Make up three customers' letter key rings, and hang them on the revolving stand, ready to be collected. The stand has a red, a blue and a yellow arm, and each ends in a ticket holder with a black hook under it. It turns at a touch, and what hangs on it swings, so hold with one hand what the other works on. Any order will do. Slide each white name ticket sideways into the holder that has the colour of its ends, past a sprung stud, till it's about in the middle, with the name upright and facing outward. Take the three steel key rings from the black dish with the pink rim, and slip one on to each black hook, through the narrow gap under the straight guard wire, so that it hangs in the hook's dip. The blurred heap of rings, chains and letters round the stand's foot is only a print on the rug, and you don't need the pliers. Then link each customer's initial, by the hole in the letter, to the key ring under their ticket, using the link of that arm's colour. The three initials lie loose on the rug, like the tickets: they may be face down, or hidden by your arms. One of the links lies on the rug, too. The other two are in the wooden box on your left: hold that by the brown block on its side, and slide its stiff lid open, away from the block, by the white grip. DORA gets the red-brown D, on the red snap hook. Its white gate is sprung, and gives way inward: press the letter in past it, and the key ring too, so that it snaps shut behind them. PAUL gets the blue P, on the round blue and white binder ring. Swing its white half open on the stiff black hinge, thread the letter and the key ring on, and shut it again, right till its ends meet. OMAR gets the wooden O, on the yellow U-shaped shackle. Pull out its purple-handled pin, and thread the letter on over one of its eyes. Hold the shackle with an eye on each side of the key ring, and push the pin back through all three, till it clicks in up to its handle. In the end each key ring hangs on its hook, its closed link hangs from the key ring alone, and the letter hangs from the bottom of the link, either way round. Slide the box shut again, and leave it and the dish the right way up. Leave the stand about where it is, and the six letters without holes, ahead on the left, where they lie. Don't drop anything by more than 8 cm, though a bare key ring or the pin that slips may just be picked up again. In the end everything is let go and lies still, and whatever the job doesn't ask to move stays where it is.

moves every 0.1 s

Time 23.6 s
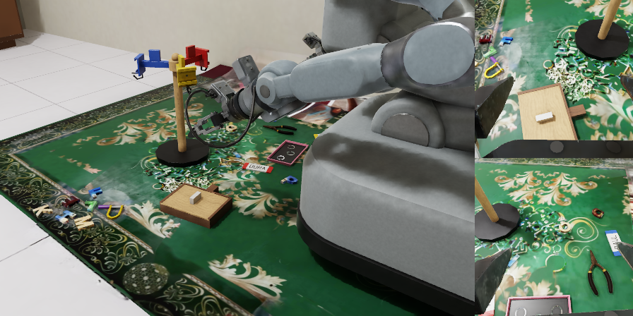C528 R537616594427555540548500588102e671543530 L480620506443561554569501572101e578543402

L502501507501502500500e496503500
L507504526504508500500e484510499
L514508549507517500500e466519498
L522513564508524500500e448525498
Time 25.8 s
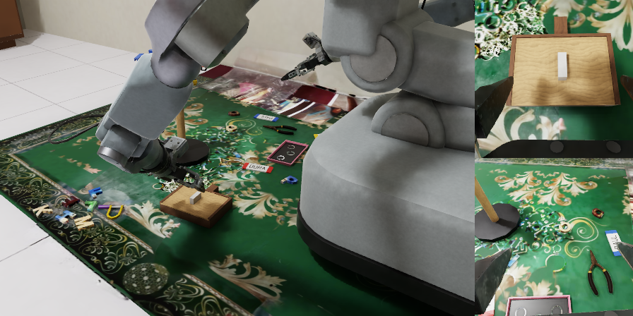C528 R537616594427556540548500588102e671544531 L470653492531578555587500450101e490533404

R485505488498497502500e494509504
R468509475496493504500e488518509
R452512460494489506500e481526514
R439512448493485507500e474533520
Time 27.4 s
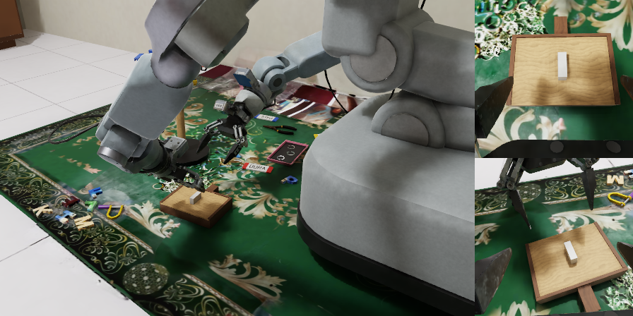C528 R481642502444555438429507570102e604572581 L470653492531578555587500450101e490533404

R511546529517481494500e455480535
R510539536516485494500e462480529
R506531539514489495500e470481523
R505523533511492496500e478485517
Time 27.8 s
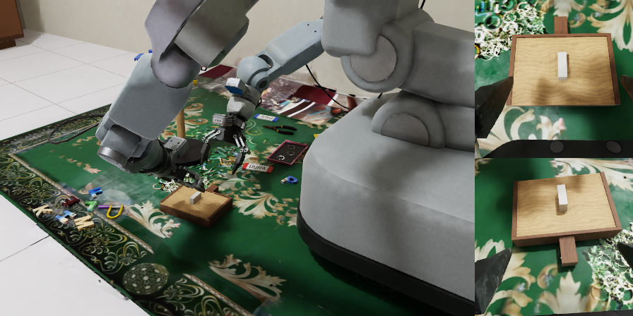C528 R486658516464573442415500553102e588564593 L470653492531578555587500450101e490533404

R503514522507495498500e487490510
R502506510503498499500e495496504
R502502502
hold
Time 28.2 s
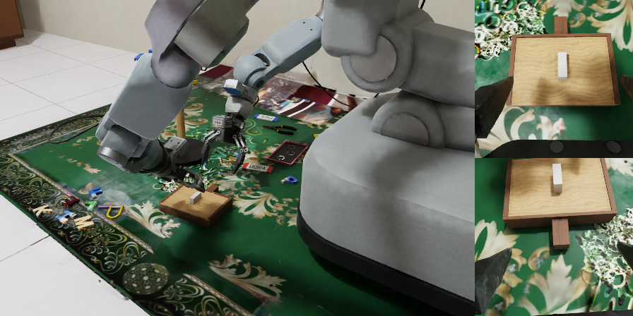C528 R486661520466576444414499550102e585562595 L470653492531578555587500450101e490533404

hold
hold
R498511495500500500460 L503510506500500500460
R496518490500500500460 L505518511500500500460
R497516491500500500460 L506515510500500500460
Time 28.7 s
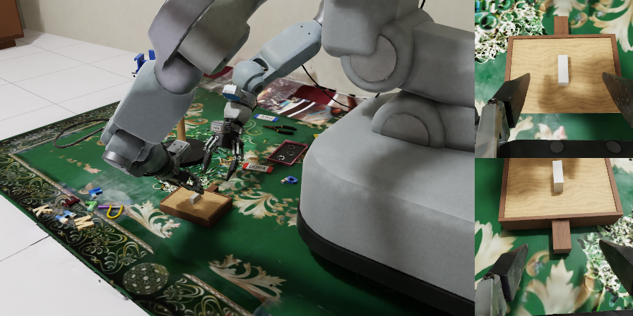C528 R485664517466576444413499550068e583564592 L472657495531577555587500450067e490537407

R498514494500500499475 L502512506499500500468
R497514495500500500487 L501512505499500500480
R497512493500500500495 L503512507500500500490
R499511495 L502511505
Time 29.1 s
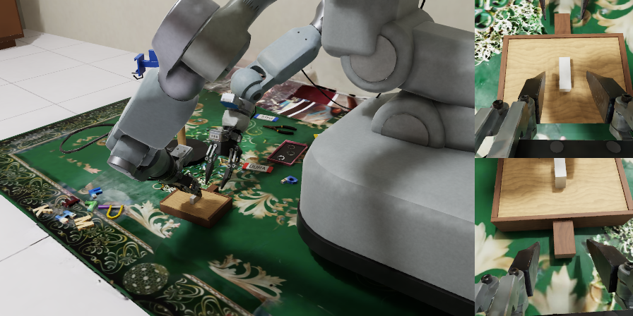C528 R484669515467576444413499550049e580565589 L473661497531578555587500450042e491540409

R499506497 L501506503
R499506498 L501505502
R498507497 L501506502
R498507496 L502508503
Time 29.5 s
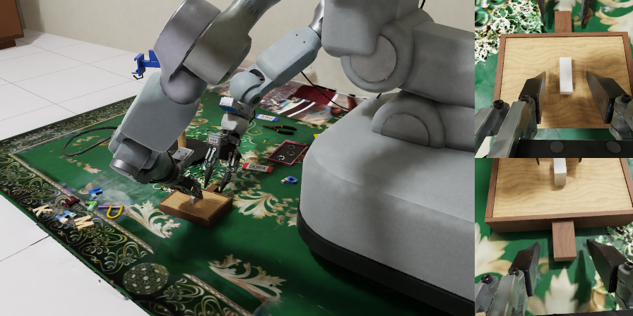C528 R483671514467576444413499550049e579566587 L473664498531578555587500450041e491542411

R499507496 L501507503
R499507497 L501507503
R499504498500500500460 L500504502500500500460
R500502499500500500460 L500502501500500500460
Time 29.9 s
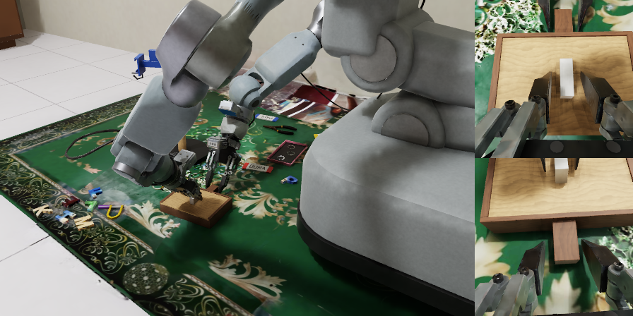C528 R483673514467576444414499550030e578566585 L474665499531578555587500450021e491544412

R500500499500500500462 L499501500500500500471
R500500499500500500480 L499500500500500500489
R500500499500500500479 L499500500500500500489
R500500499500500500479 L499500500500500500489
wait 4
L495500492
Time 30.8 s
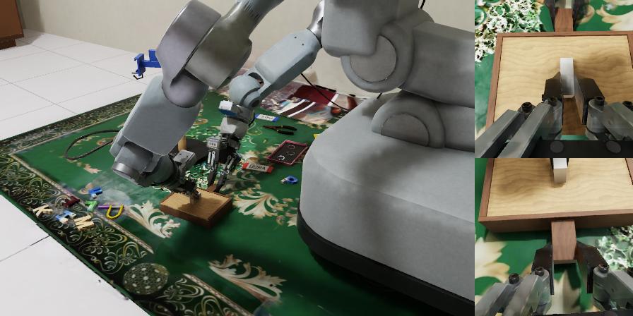C528 R483673513467576444414499550022e578566585 L474665498532577555587500450012e491544412

L490500484
L486501478
L485501477
L486500477
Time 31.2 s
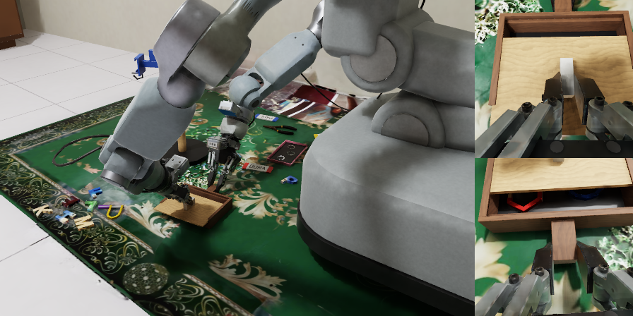C528 R483673513467576444414499550022e578566585 L470665491532577555586500450012e491543411

L485500476
L486501478
L488501481
L490501485
